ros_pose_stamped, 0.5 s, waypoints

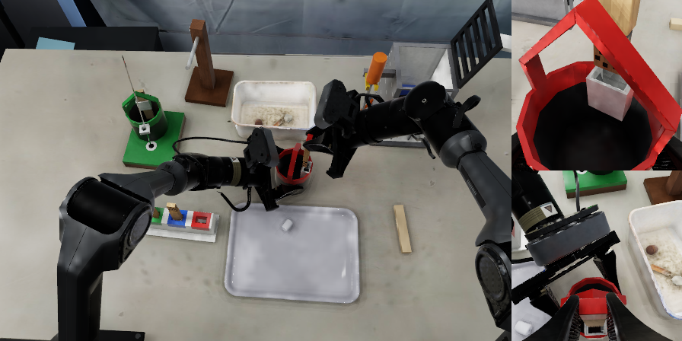R 390 -58 181, 17 69 -70, 97 -23 0, 17. L 394 -26 41, 27 -82 -50, -96 -29 -5, 75. Camera -3 4 850, 44 5 -90, 5 -100 -3
right_pose: {position: {x: 0.3895, y: -0.0583, z: 0.1815}, orientation: {x: -0.724, y: -0.571, z: -0.304, w: 0.237}}
right_gripper: {position: 0.0175}
left_pose: {position: {x: 0.3938, y: -0.0259, z: 0.0405}, orientation: {x: 0.687, y: -0.525, z: 0.414, w: 0.283}}
left_gripper: {position: 0.0745}

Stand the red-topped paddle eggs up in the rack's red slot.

right_pose: {position: {x: 0.3876, y: -0.0619, z: 0.1849}, orientation: {x: -0.724, y: -0.574, z: -0.299, w: 0.238}}
right_gripper: {position: 0.0000}
left_pose: {position: {x: 0.3938, y: -0.0259, z: 0.0405}, orientation: {x: 0.688, y: -0.528, z: 0.410, w: 0.282}}
left_gripper: {position: 0.0549}
